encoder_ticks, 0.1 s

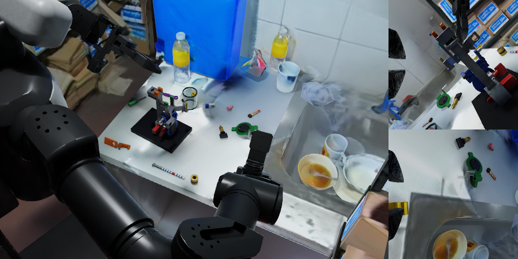R joints -88 -93 112 -117 -78 21 1, 442 -357 110, 60 31 -74, 44 -90 -2, 33. L joints -47 56 -55 -89 -93 -36 39, 481 90 191, 18 -95 -26, 66 31 -68, 13. Camera -143 -708 1068, 46 46 -76, 71 -70 0
1042,987,3319,712,1160,2290,2055,33,1518,2687,1424,1032,991,1642,2495,13

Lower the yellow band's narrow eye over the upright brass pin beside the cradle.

1099,1026,3383,817,1220,2147,2114,34,1518,2687,1424,1032,991,1642,2495,12
